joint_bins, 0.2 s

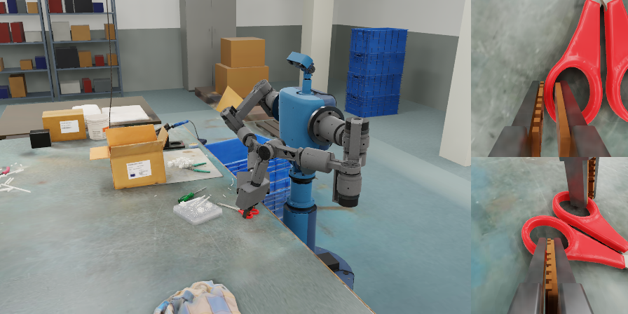R joints -38 106 -69 -154 -34 -148, 330 208 22, 30 78 -55, 93 -36 0, 0. L joints 1 38 -110 -90 72 3, 383 263 17, 14 -27 -95, -87 -49 0, 7. Camera 942 1678 811, -32 -88 -34, -94 34 0

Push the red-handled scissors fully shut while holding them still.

129 129 131 129 129 127 0 128 128 128 128 128 128 0
